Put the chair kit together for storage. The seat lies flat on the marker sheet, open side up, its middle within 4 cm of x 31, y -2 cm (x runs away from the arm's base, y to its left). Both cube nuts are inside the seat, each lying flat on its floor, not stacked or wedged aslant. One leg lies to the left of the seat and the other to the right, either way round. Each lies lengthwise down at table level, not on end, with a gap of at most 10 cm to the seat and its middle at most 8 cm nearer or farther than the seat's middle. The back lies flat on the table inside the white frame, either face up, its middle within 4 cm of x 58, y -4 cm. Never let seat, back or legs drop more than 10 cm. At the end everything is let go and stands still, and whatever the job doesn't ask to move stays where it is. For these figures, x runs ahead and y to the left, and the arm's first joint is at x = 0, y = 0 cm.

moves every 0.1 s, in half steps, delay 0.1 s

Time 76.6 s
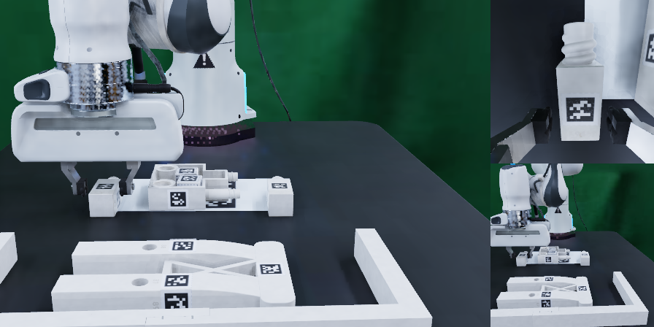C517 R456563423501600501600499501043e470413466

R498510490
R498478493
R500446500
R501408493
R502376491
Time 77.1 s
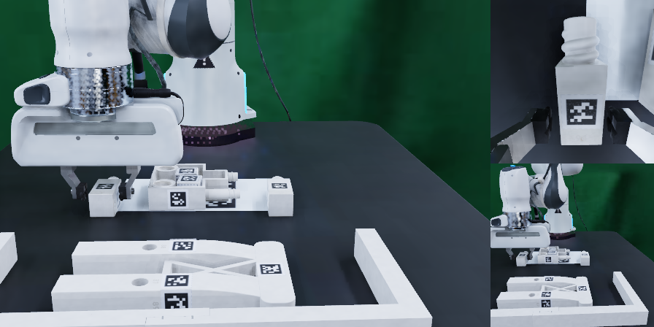C517 R455563422500600500600500501043e470413467

R505370481502500501536
R510378472502500501536
R513414485502502501522
R511448496
R506476508
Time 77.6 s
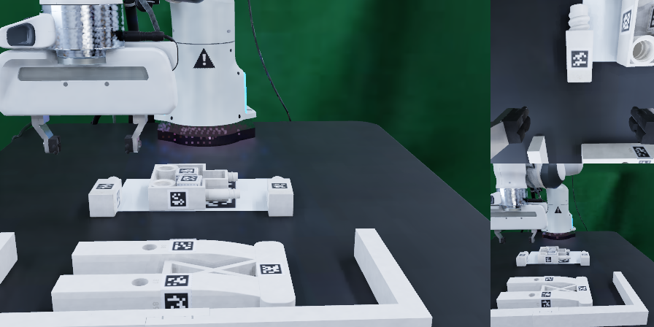C517 R455547416501600498600499502079e474404479

R504488511
R502490513
R502490513
R505490510
R505488507
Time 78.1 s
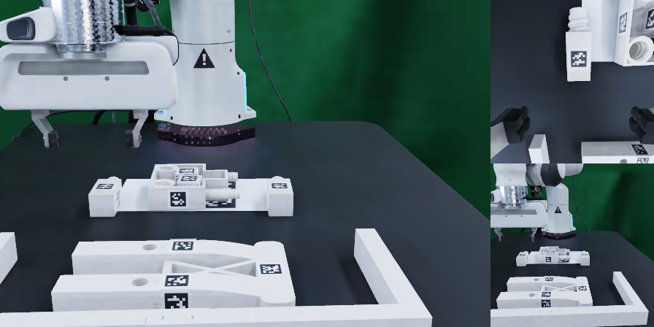C517 R455546417500600500600500501079e475403481

R505488504
R502490504
R500492506
R500496506
R500500506
